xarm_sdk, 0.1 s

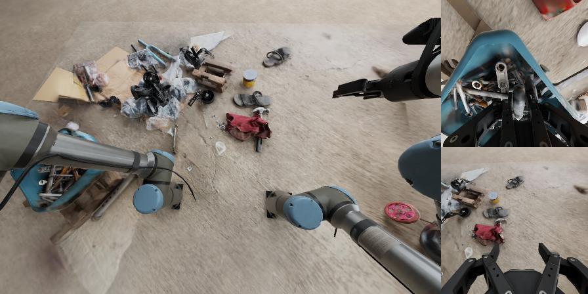R 370 -369 432, 49 0 -87, 0 -100 0, 87. L 135 902 195, 5 -25 -97, 98 18 0, 31. Camera 74 -1 760, 30 5 -95, 7 -100 -3
right.set_servo_cartesian([370.4, -369.0, 431.8, -179.9, -29.1, -0.1])
right.set_gripper_position(847)
left.set_servo_cartesian([135.3, 902.2, 194.8, 179.8, 14.8, 100.5])
left.set_gripper_position(300)

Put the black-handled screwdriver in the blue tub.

left.set_servo_cartesian([135.3, 903.0, 183.4, 179.8, 15.0, 100.5])
left.set_gripper_position(50)
